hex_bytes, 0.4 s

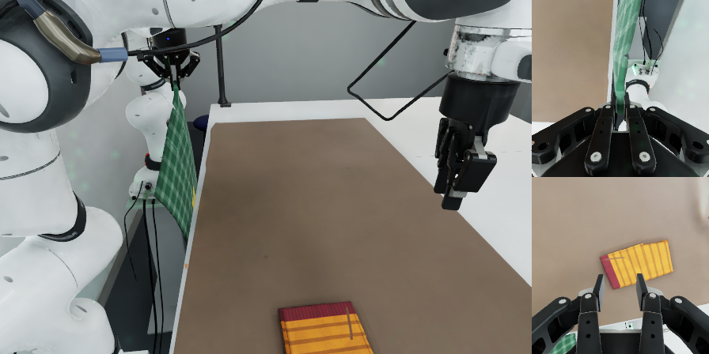R 254 255 402, 0 100 0, -19 0 -98, 40. L -229 216 860, -10 92 38, -98 -3 -19, 12. Camera 595, 0 49 87, 100 0 0

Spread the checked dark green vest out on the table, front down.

8008008008008008008A384552B8507E58977DAFFE
